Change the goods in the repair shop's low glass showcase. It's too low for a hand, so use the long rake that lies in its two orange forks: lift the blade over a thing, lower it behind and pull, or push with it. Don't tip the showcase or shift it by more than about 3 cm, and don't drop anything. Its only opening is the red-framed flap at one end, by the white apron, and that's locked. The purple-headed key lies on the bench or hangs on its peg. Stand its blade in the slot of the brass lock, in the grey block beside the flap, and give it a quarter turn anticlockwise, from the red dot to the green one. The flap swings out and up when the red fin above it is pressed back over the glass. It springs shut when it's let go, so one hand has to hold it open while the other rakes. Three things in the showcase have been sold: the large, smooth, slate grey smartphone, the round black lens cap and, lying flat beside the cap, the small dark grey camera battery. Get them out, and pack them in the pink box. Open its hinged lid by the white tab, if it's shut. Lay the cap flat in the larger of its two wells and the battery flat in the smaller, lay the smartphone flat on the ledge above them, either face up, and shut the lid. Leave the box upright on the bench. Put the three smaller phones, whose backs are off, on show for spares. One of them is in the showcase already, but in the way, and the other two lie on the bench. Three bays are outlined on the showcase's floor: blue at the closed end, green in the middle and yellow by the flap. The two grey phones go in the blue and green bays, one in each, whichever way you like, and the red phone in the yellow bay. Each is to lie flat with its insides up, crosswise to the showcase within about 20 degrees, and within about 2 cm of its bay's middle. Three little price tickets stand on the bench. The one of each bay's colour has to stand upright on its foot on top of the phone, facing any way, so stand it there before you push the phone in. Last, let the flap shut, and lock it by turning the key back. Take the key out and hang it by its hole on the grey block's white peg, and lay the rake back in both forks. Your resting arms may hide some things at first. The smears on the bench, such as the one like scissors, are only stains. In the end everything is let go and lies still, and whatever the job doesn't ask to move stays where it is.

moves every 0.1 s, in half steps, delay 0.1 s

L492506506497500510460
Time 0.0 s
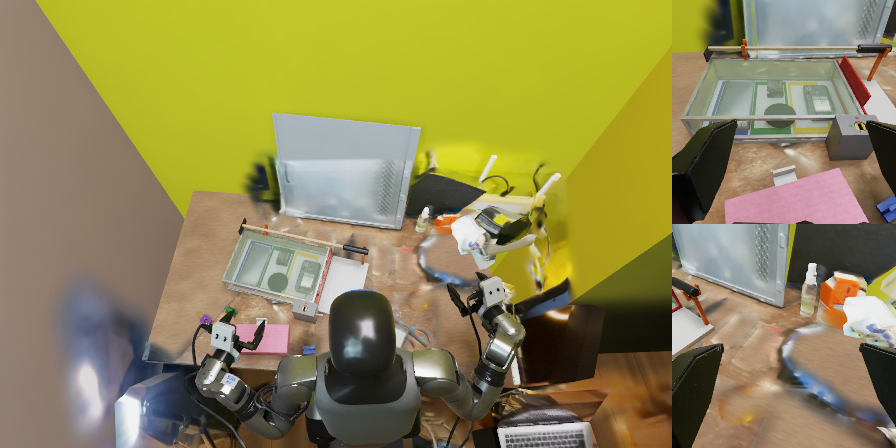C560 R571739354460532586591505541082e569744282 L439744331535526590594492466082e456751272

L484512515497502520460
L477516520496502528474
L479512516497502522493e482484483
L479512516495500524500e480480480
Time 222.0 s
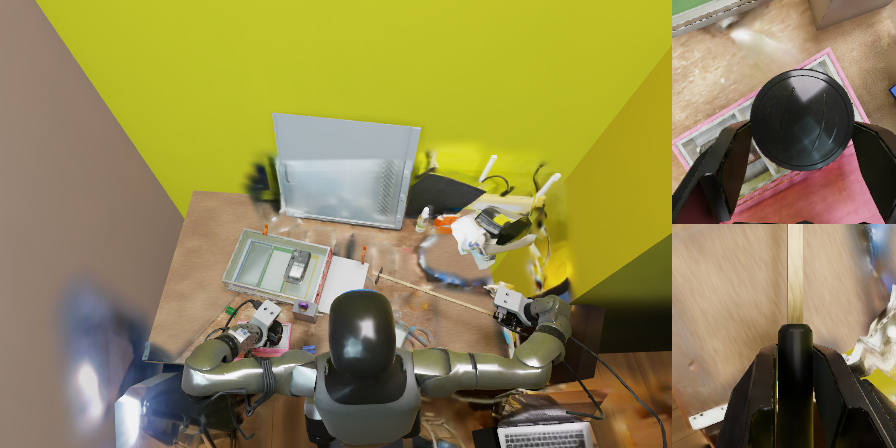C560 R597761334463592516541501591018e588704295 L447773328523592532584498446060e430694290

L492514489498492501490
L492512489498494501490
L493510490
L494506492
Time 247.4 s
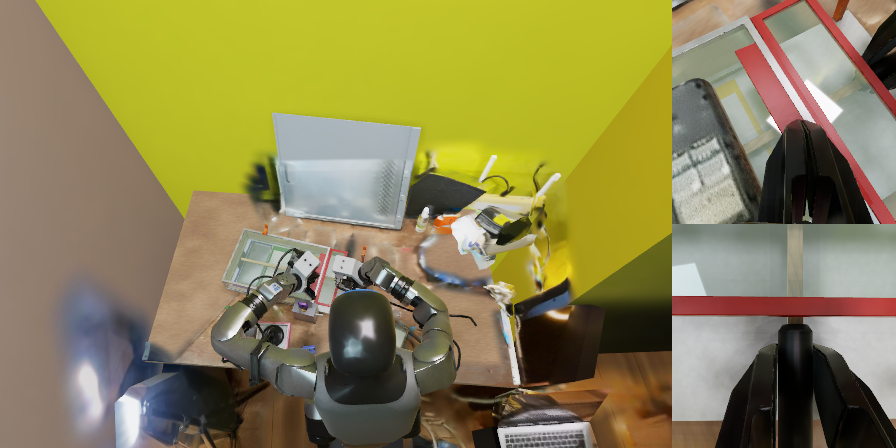C560 R498779366454588511525501597018e549733332 L479770368552570548570497429000e433720314

R524500492 L496504501
R534502489499500498490 L496504501
R542500486 L496504501
R546500485 L496504501
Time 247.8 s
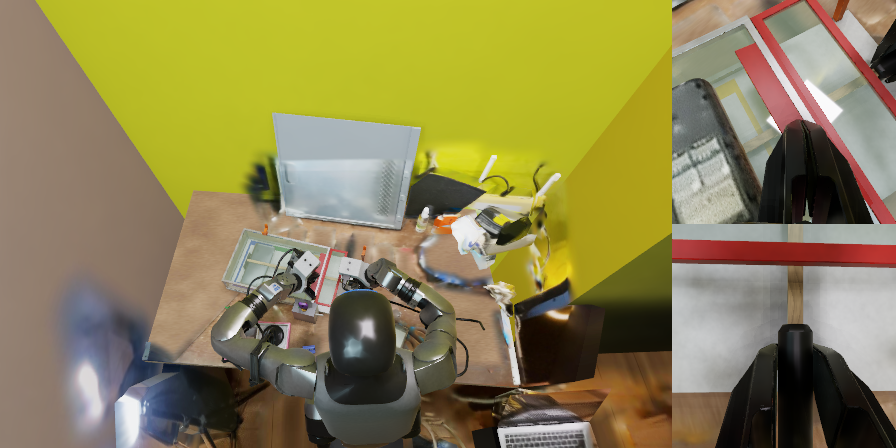C560 R503779365455589511525500597018e554733331 L479770368552570548570497429000e433720314

R546498485500500500490 L496504501
R544496485 L496504501
R544496485498500501490 L496504501
R545494486498500501490 L496504501
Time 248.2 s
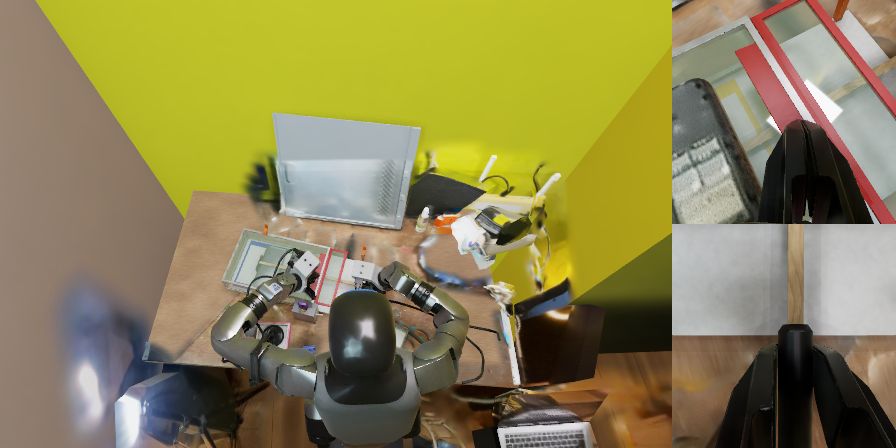C560 R513780363457590511525500597018e561733328 L479770368552570548570497429000e433720314

R543492487498498501490 L496504501
R548490487500500500490 L496504501
R548490487500500500490 L496504501
R550490483 L496504501
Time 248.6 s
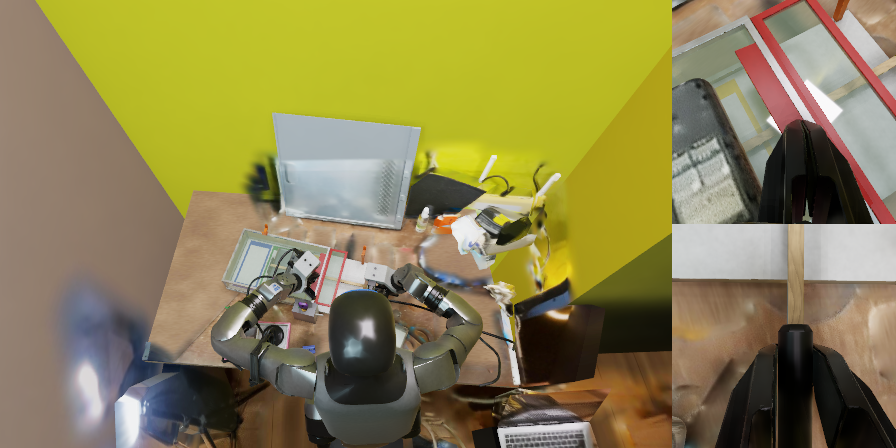C560 R521779361459590510525500597018e567731325 L479770368552570548570497429000e433720314

R555488483500500500490 L496504501
R557488482 L496504501
R556486485500498500490 L496504501
R556488485 L496504501
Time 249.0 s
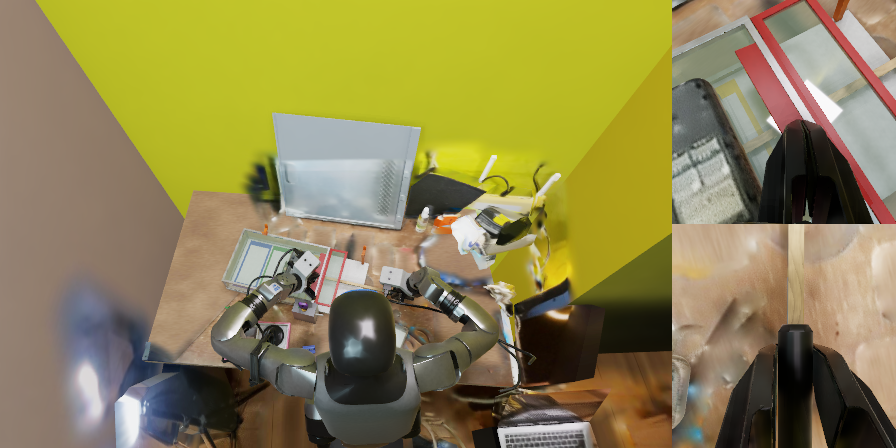C560 R533778357461591510526501597018e576727319 L479770368552570548570497429000e433720314

R556488485500498500490 L496504501
R559486485 L496504501
R559484485500500500490 L496504501
R560482487502500499490 L496504501
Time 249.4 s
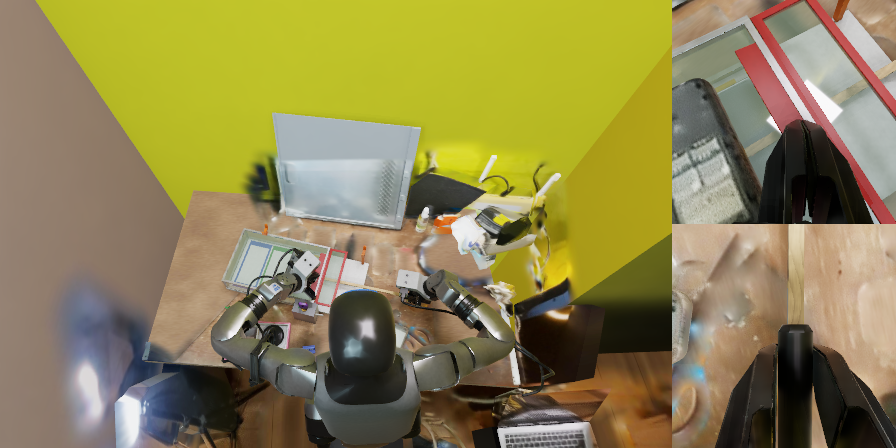C560 R544777354463592508525501597018e581723313 L479770368552570548570497429000e433720314

R559480488502500499490 L496504501
R560478487500500497490 L496504501
R562476489500502497490 L496504501
R559478488500502497490e513476470 L496504501
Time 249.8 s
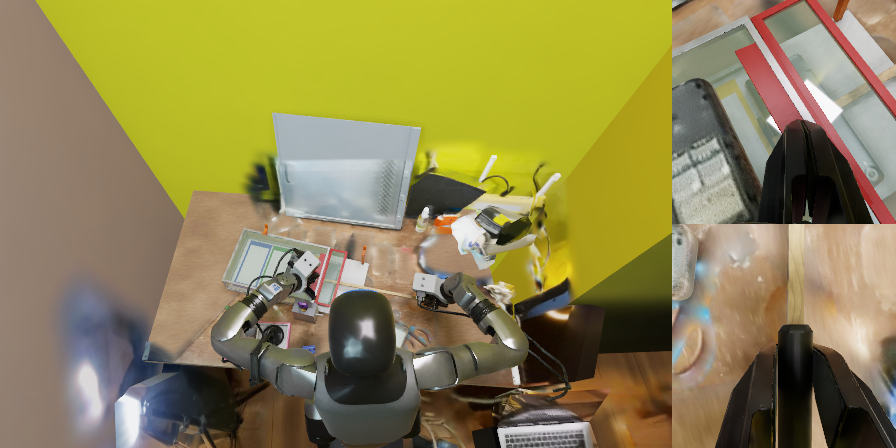C560 R555774350465594507525502597018e585717308 L479770368552570548570497429000e433720314

R553480487500502497490e511478472 L496504501
R541480494 L496504501
R537480500505502496490 L496504501
R532484499 L496504501
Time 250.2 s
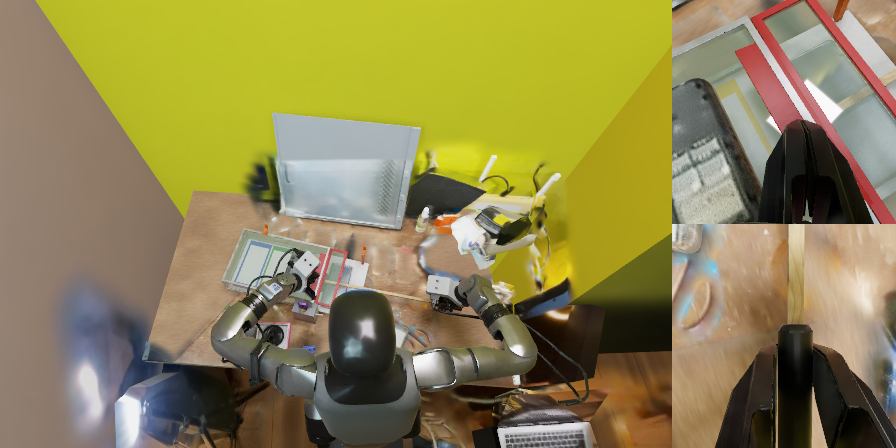C560 R563772347467594506525502597018e587713303 L479770368552570548570497429000e433720314

R529486496503504498490 L496504501
R525488496 L496504501
R522488499 L496504501
R520488500502502499490 L496504501
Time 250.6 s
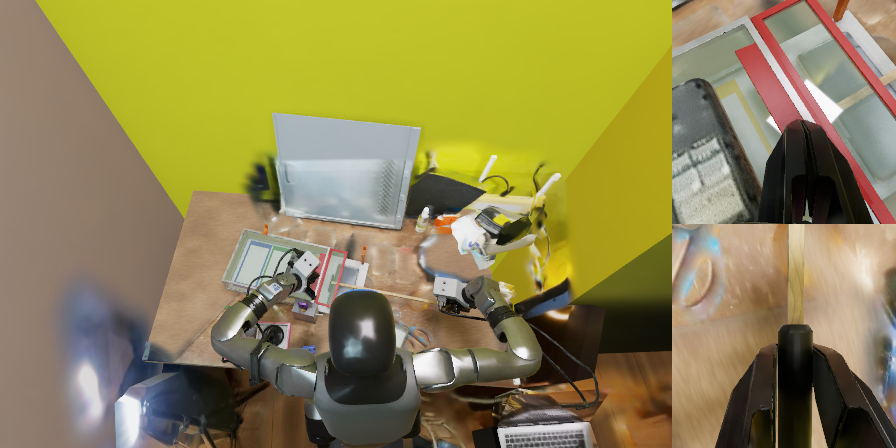C560 R567771346469595506526502597018e587710301 L479770368552570548570497429000e433720314

R520488500 L496504501
R522490499 L496504501
R517492500 L496504501
R511492502 L496504501
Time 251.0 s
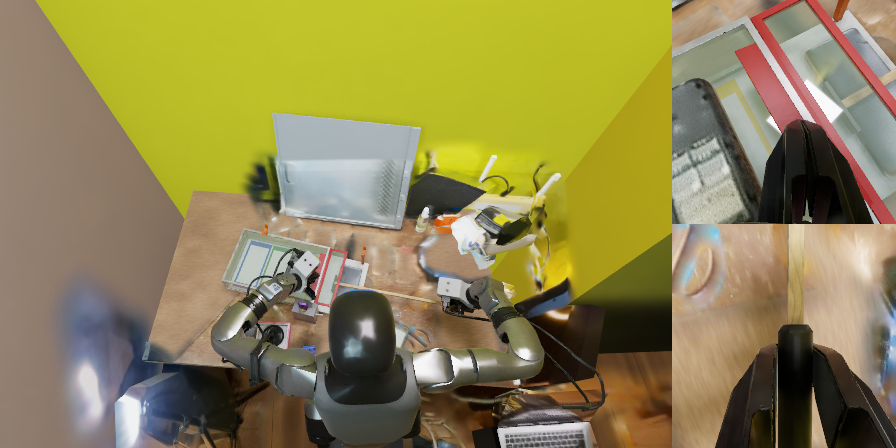C560 R570770345470595507526502597018e588709301 L479770368552570548570497429000e433720314

R507494502 L496504501
R507494502 L496504501
R507496502 L496504501
R507496502 L496504501
R507496502 L496504501
R507496502 L496504501
R507496502 L496504501
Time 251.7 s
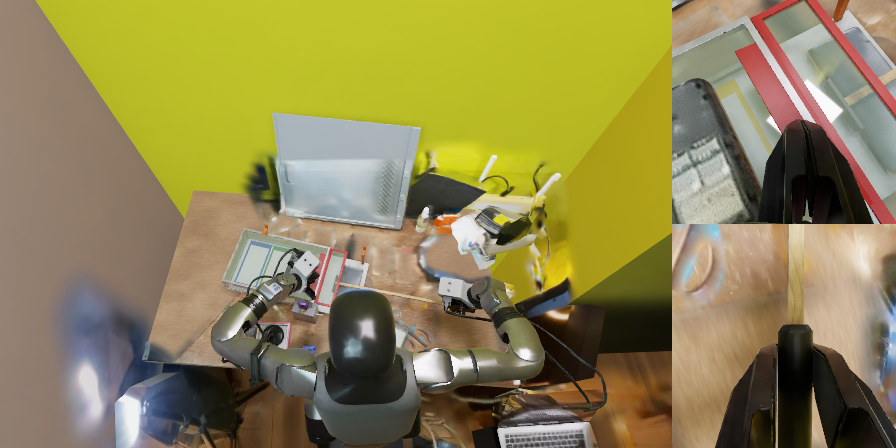C560 R570769345469595507526501597018e588708300 L479770368552570548570497429000e433720314

R504496502 L496504501
R504496502 L496504501
L496504501
L496504501
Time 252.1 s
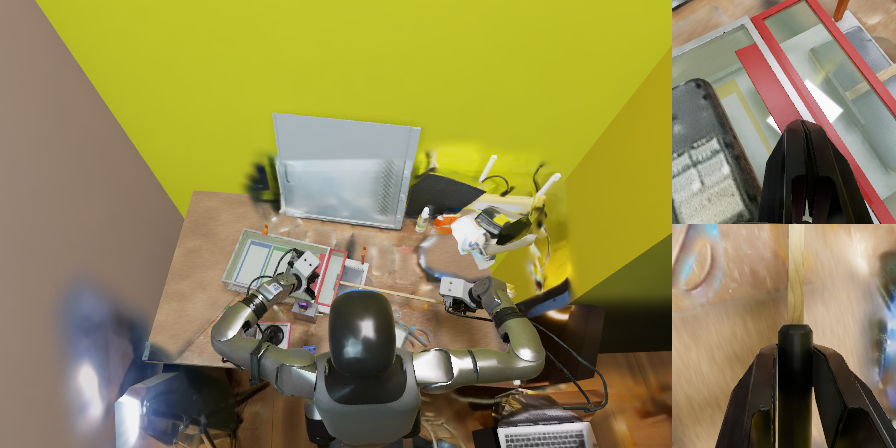C560 R571769345470595507527501596018e588708300 L479770368552570548570497429000e433720314

L496504501
L496504501
R494502502501500502490 L496504501
R490506503502500506490 L496504501
R492504503504500512490 L496504501
R497502502505500516490 L496504501
R500500500504500512490 L496504501
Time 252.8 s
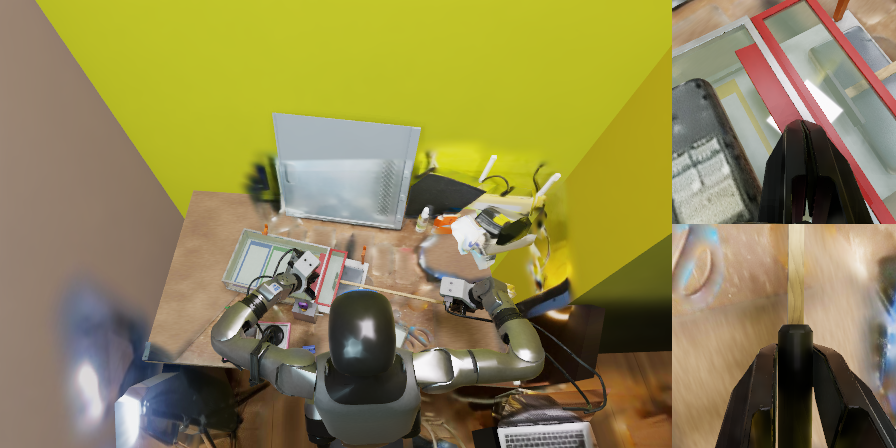C560 R571769345466594509527501596018e588708300 L479770368552570548570497429000e433720314

R497498502503498508490 L496504501
R506494498 L496504501
R517492492500500500490 L496504501
R523488490 L496504501
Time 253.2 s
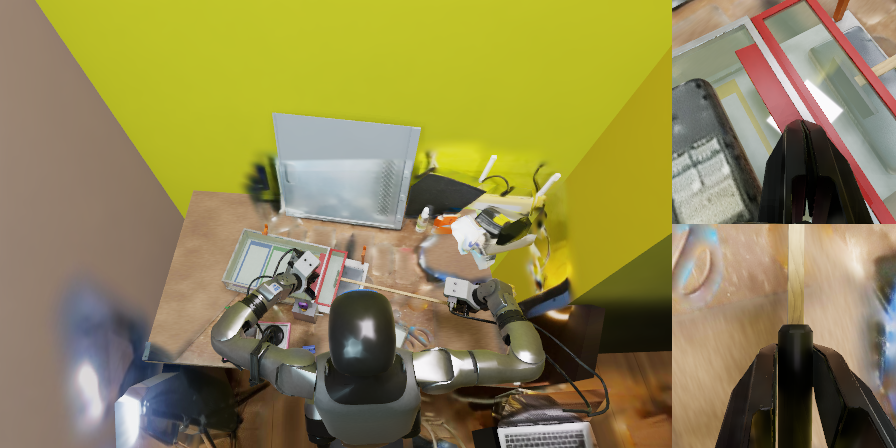C560 R572769345463592510527501596018e588709299 L479770368552570548570497429000e433720314

R526486491499500498490 L496504501
R519490496 L496504501
R518490494500500500490 L496504501
R523490490500502497490 L496504501
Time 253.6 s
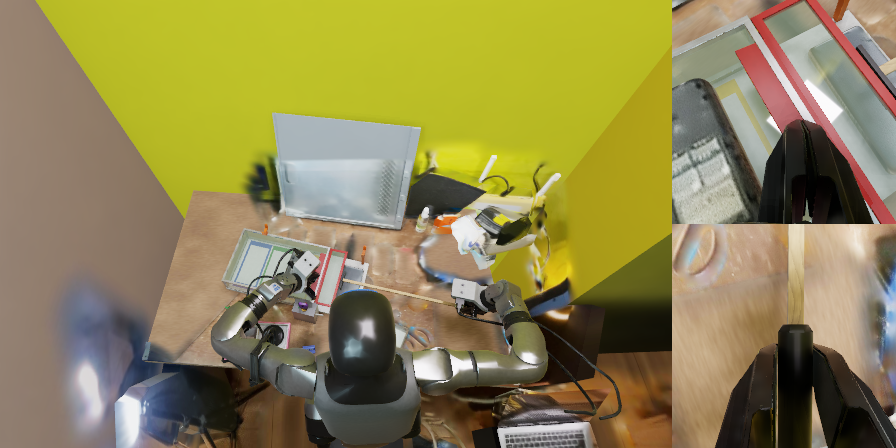C560 R576767343464593509527501596018e588706298 L479770368552570548570497429000e433720314

R527488490 L496504501
R528486494 L496504501
R519490498 L496504501
R522492493500504500490 L497500500
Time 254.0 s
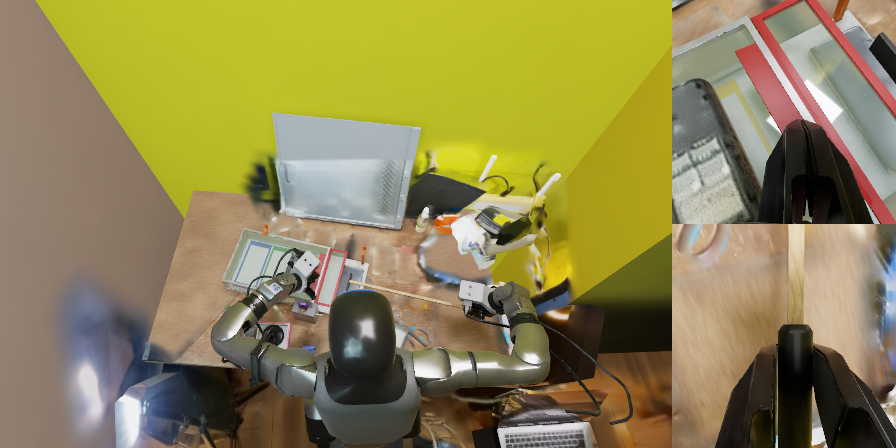C560 R581766341466593509528501596018e588703297 L479770368552570548570497429000e433720314

R523492490499506498490 L500494500
R530492487499508498490 L502492499
R528490491502508499490 L504486499
R530490490502508499490 L509484498
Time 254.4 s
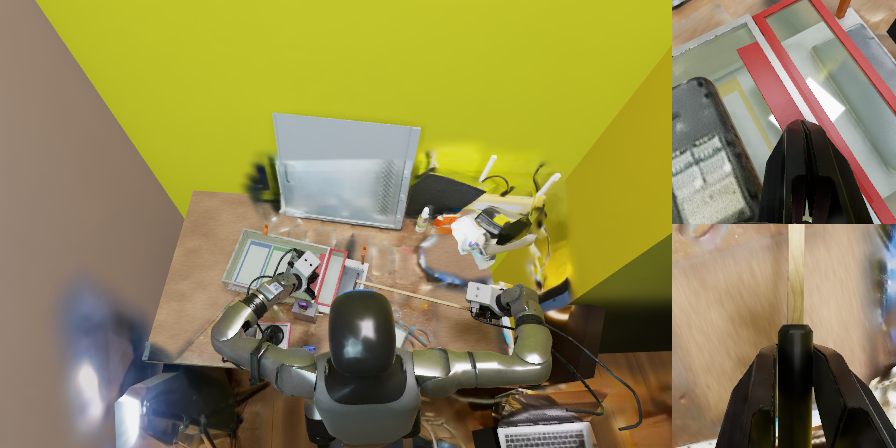C560 R585764339467594510531501595018e588702297 L479770368550572548571498429000e433720314

R530490490500508500490 L512480499
R528490491500508500490 L516482501
R530492490500508500490 L516484501
R531494484499508498490 L517486502
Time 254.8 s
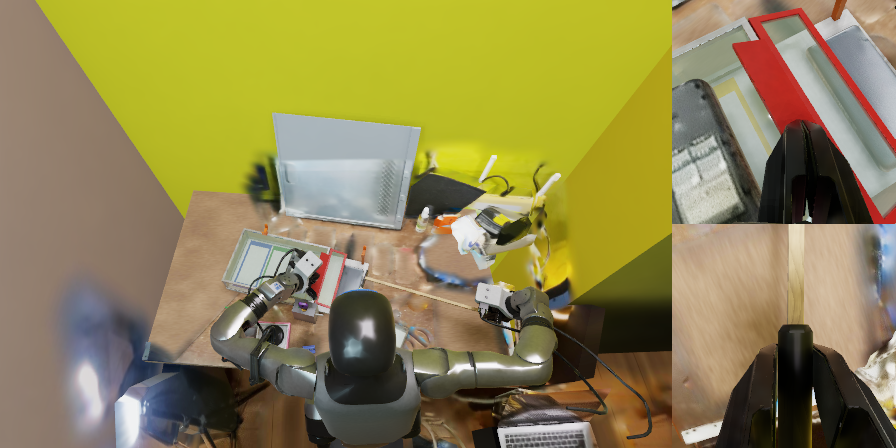C560 R590763337468594511535501594018e588700296 L480768367550572548571498430000e433719314

R532492489502508499490 L518484501
R532492486499510498490 L518484501
R532490489502510499490 L518482501
R522496489500506500490e503510490 L527480500
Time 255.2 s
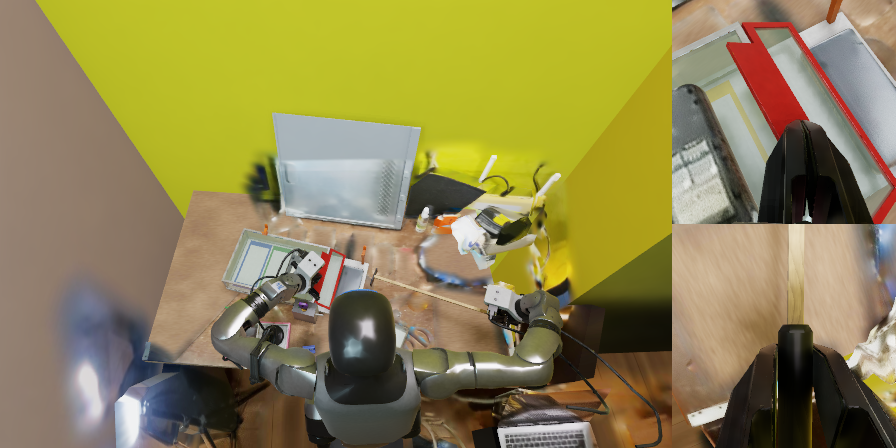C560 R595761335470595513539500592018e588700295 L481768367549573548571498430000e433719315

R512498496e502512493 L533476498
R505502496 L534476499
R505502494 L532474499
R504504492 L533472500
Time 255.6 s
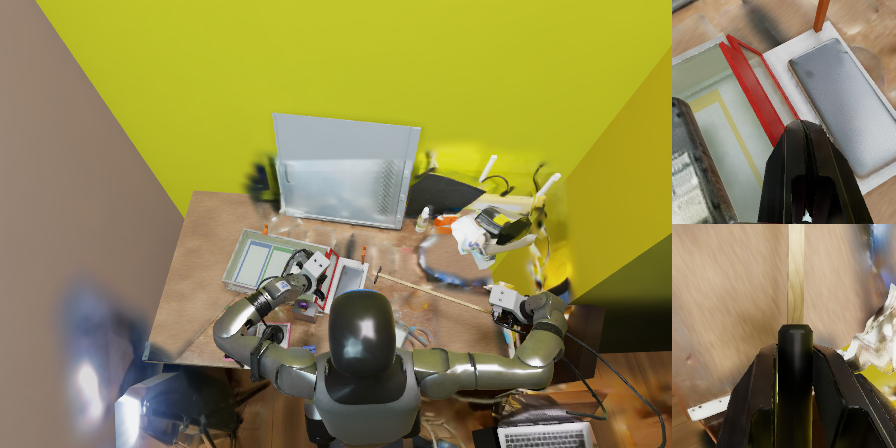C560 R597761335470594514540500591018e588701295 L485766366549573547571498430000e434720316

L536468498
R502502496 L533470498
R502502496 L526468495500490497520
R502502496 L524464495499480498520
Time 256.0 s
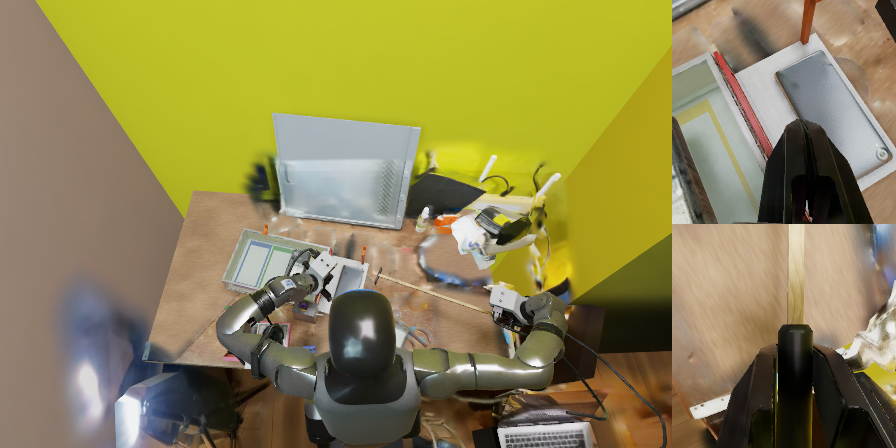C560 R597761335470594514541500591018e588701294 L489763365548573548572498430003e435720318

R502502496 L527460490497476500515
R502502496 L521468494497482500500
R502502496 L524476489505480494521e512524506
R502502496 L527482490513474490521e512540499
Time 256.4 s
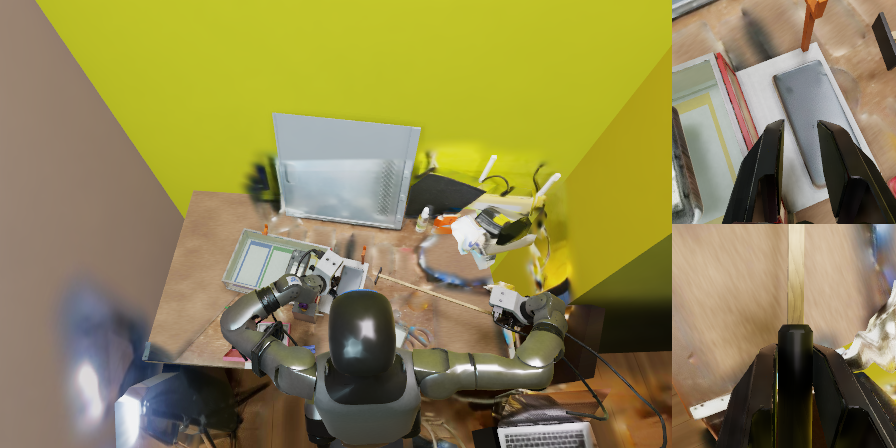C560 R597761335470594514541500591018e588701294 L492760363540575552580498440025e438721321

R502502496 L528490491511474492532
R502502499 L520496500506476495522
L513506500500482497511
R503504498 L512516496497482500500
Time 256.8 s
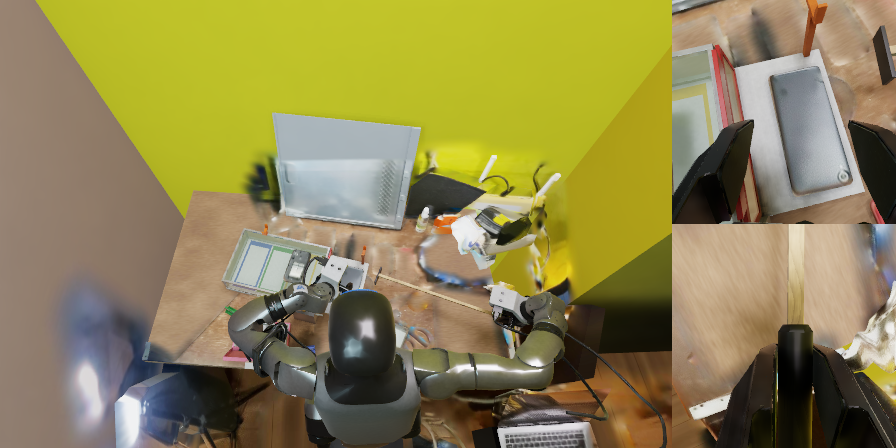C560 R597760335470594514540499591018e588701294 L496760361534573560588498453060e440727321

R504506492 L513516498496482501500
R504504492 L513516498496482501500
R502504493 L507516500496486501521
R502502496 L506516498497490500521
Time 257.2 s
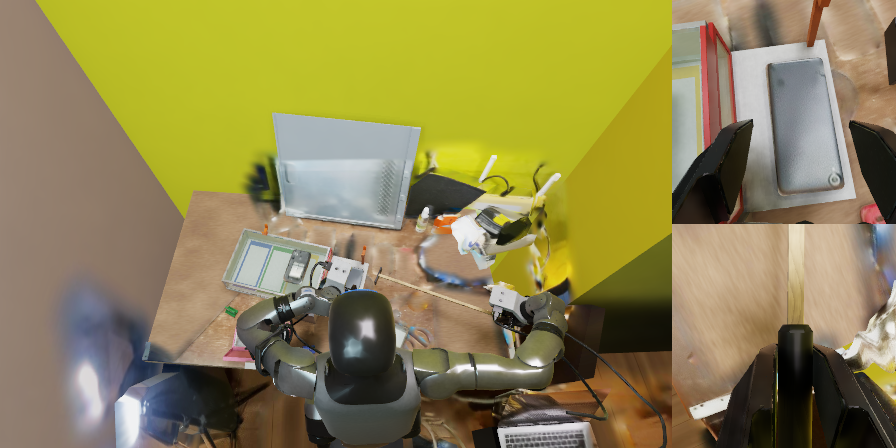C560 R597761334470594513541500591018e588701294 L498764360527575560592498462065e444731322

L506516501497494500512e515522496
L508512501500494500500e516522498
L506508505500496500500
L506502508503496500500
